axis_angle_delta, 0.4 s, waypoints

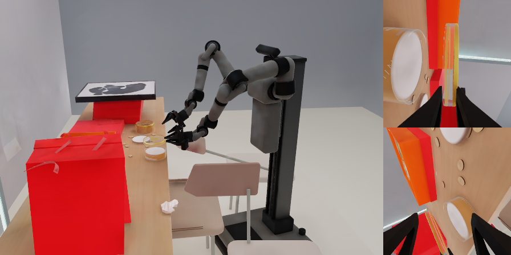R 473 -219 102, 87 11 -47, -48 12 -87, 58. L 518 -62 96, 95 -29 -10, 11 3 99, 15. Camera 992 1643 804, -32 -88 -34, -94 34 0

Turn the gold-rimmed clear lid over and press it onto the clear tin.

right position: 0.0 0.0 0.0; rotation: -0.22 0.63 0.74 0.1; gripper: 6.0
left position: 0.1 -0.5 -0.7; rotation: 0.81 0.57 -0.09 4.0; gripper: 0.9
